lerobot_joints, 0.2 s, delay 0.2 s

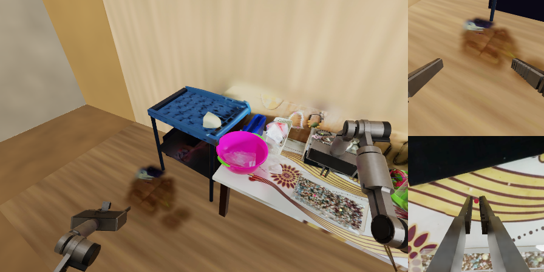R joints 155 -81 -78 -42 -16 89 23, 700 -480 14, 26 -22 -94, -63 -78 1, 10. L joints -80 -89 104 -101 17 44 -20, 602 392 -106, 75 1 -66, 0 -100 -2, 92. Torso joints 89. Base. Camera 140 -1 641, 79 3 -61, 3 -100 -1
{"right_j1.pos": 155.1, "right_j2.pos": -81.4, "right_j3.pos": -77.9, "right_j4.pos": -41.8, "right_j5.pos": -16.0, "right_j6.pos": 88.5, "right_j7.pos": 22.7, "right_grip.pos": 10, "left_j1.pos": -80.0, "left_j2.pos": -88.6, "left_j3.pos": 103.6, "left_j4.pos": -100.6, "left_j5.pos": 16.9, "left_j6.pos": 43.7, "left_j7.pos": -19.7, "left_grip.pos": 100, "t1.pos": 89.0, "forward.pos": 0.0, "left.pos": 0.0, "turn_left.pos": 0.0}

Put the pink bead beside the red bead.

{"right_j1.pos": 155.3, "right_j2.pos": -81.4, "right_j3.pos": -78.0, "right_j4.pos": -42.0, "right_j5.pos": -16.0, "right_j6.pos": 89.0, "right_j7.pos": 22.8, "right_grip.pos": 17, "left_j1.pos": -80.0, "left_j2.pos": -88.6, "left_j3.pos": 103.6, "left_j4.pos": -100.6, "left_j5.pos": 16.9, "left_j6.pos": 43.7, "left_j7.pos": -19.7, "left_grip.pos": 100, "t1.pos": 89.0, "forward.pos": -0.2, "left.pos": 0.0, "turn_left.pos": 0.0}
